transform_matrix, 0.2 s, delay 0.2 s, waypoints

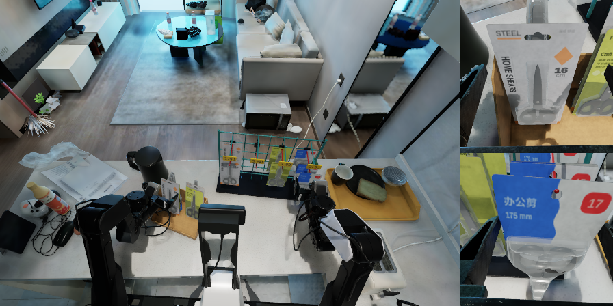R 432 -312 284, 98 -5 -19, -6 -100 0, 84. L 405 266 194, 86 -28 -42, -31 -95 -1, 100. Camera -43 -19 1051, 62 2 -79, 6 -100 1
right matrix: 0.193 -0.055 0.980 0.432 -0.008 -0.998 -0.055 -0.312 0.981 0.003 -0.193 0.284; gripper: 0.084
left matrix: 0.396 -0.311 0.864 0.405 -0.139 -0.950 -0.279 0.266 0.908 -0.010 -0.419 0.194; gripper: 0.100

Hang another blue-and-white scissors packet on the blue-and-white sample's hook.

right matrix: 0.187 -0.056 0.981 0.436 -0.014 -0.998 -0.054 -0.313 0.982 -0.004 -0.188 0.284; gripper: 0.043
left matrix: 0.408 -0.309 0.859 0.409 -0.140 -0.951 -0.275 0.270 0.902 -0.008 -0.431 0.190; gripper: 0.101
